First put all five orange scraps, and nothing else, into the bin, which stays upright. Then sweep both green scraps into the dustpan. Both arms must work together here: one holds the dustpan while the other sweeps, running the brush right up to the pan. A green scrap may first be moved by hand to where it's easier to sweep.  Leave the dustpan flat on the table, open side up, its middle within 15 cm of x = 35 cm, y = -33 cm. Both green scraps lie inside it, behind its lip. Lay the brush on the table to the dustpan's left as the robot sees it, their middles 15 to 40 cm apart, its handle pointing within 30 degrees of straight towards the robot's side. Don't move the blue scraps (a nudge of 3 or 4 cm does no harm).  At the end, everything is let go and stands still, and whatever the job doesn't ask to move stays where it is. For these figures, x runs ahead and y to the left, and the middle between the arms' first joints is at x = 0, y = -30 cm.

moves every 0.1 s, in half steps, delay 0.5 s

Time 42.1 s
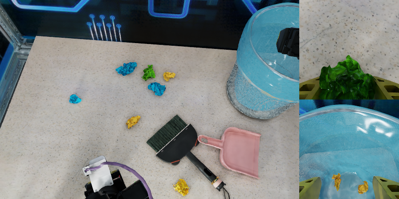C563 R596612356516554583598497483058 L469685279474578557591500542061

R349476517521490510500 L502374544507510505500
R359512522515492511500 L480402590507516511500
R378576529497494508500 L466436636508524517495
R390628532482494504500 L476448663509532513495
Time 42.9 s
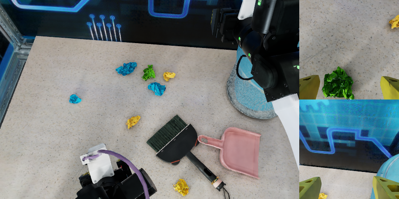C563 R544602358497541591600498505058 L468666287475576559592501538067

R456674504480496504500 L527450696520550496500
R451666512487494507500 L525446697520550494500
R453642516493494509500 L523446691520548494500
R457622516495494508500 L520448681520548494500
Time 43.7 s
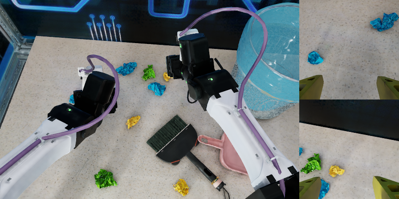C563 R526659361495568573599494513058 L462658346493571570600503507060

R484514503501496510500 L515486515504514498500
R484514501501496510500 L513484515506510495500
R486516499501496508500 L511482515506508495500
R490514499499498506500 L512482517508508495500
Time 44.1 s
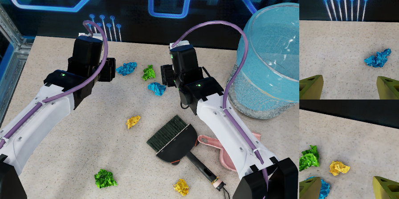C563 R524664362494568573599494513058 L463655364503567574600502494060

R492502501 L509484515506506495500
R494496503 L503490512506504497500
R496498502 L501492510
L499494508
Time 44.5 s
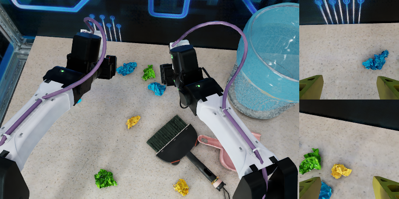C563 R523666362492567574599497514058 L464654364505567574600502491060

L499494506
L501496506
hold
R500496502
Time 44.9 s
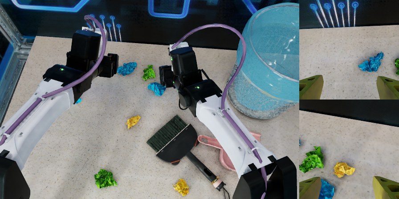C563 R522666362491567574599498514058 L465653365508567574599502488060

R502496502
R502496500
L498504498
L498504498
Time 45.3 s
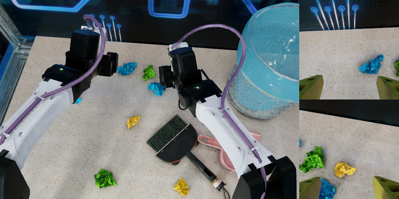C563 R522666362491567573599498514058 L465652365508565575599501488060

L498504498
L498504498
L498504498
L498504498
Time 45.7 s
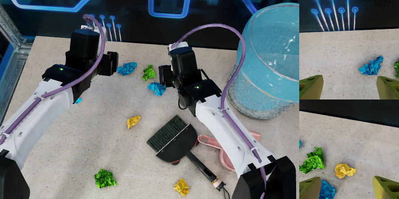C563 R522666362490567574599499514058 L465652366508565576599501488060

R497528510498492498500 L498504498
R492558523496484498500 L498504498
R489586535496480498500 L498504498
R489608539494480497500
R497594538496486496505 L500504498
R503566536498492498505 L500504498
R510538521 L500504498
R513528507 L500504498
R518528496496498496495
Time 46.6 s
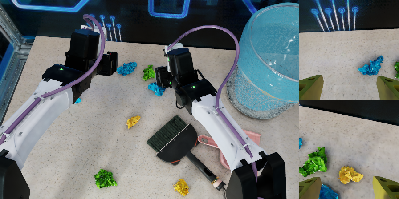C563 R518679367484568571597499523059 L465652366508565576599501488060

R520530496496500496495
R518530496496500496491 L500504498
R518518500496500496491
R518518498496500496491
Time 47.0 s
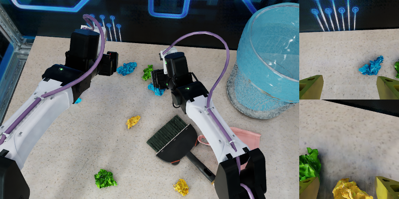C563 R516684371482567572597500525061 L465652366508565576599501488060

R520518498496500496491
R520520498496500496491
R518518498496500496491
R516518497496500496491
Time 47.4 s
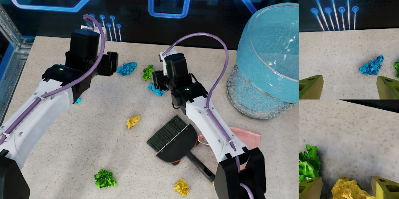C563 R516685370482567572597500525051 L465653365508565576599501488060

R510518495496500496491
R503516494496500496491
R503516494496500496495
R503514494496500498495
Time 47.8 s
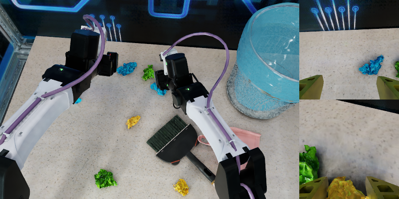C563 R517685371482567572597500525038 L465653365508565576599501488060

R502474496502500500495
R502430498508500503506
R502402496510500503500
R500374498514500505500
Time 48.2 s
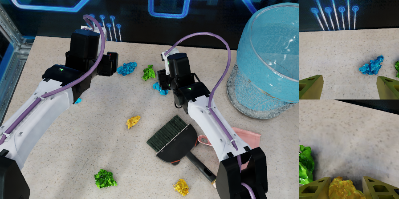C563 R518686371482567572597499526034 L465653365508565576599501488060

R498364504517500507500
R497356506521500508500
R495364510521500508500
R495380510519502508500
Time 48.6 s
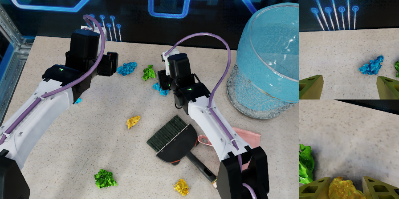C563 R519685370482568571597499526034 L465653365508565576599501488060

R493392513519502506500
R493398513517502507500
R493398513517502507500
R493398513517502507500
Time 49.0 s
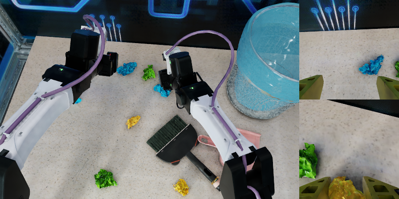C563 R519680369482567572597499526034 L465653365508565576599501488060

R493400513519502508500
R493410513517500507500
R495436510512500505500
R495478507506500503500
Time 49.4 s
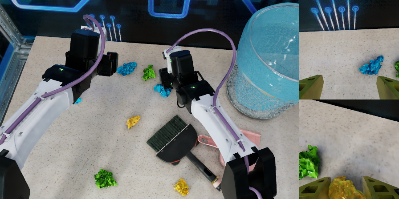C563 R519680369482568571597498526034 L465653365508565575599501488060

R498516500
R498530498
R500530498
R500530498
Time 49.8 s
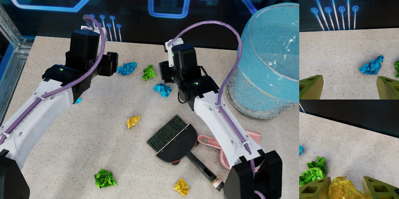C563 R519664371480560577597499526034 L465653365508565575599501488060

R500526500
R498518502
R498512502
R498512502
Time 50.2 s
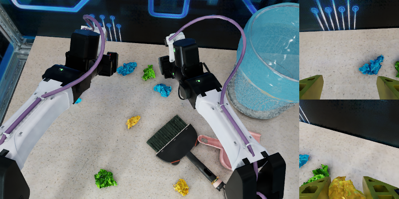C563 R519664371480560577597499526034 L465653365508565575599501488060

R498514500
R498516500
R500516500
R500516498
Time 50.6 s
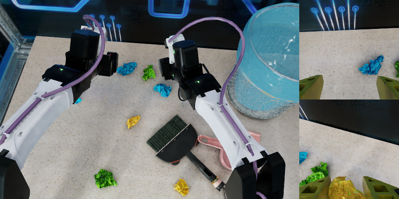C563 R519665371480560577597499526034 L465653365508565575599501488060

R510470497502502500500 L526506500500504500500
R518426494506504501500 L552514501498506500500
R535364489512508503500 L595526504500512500500
R549304484516512505500 L631528504500518498500
